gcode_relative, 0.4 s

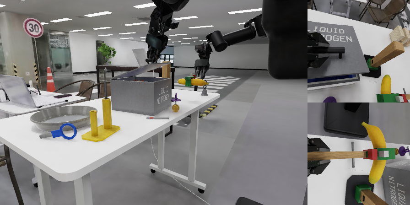R 415 -251 126, -6 50 -87, 100 8 -2, 16. L 489 126 244, 49 -32 -81, -87 -16 -47, 14. Camera -48 826 240, 59 -78 -23, -80 -60 0

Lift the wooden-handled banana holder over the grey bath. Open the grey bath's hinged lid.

T1 G91 G1 X-0.1 Y-5.0 Z27.3 A0.0 B0.0 C-0.1 S3.6
T2 G91 G1 X56.0 Y11.2 Z54.3 A-1.9 B9.9 C-0.3 S0.0
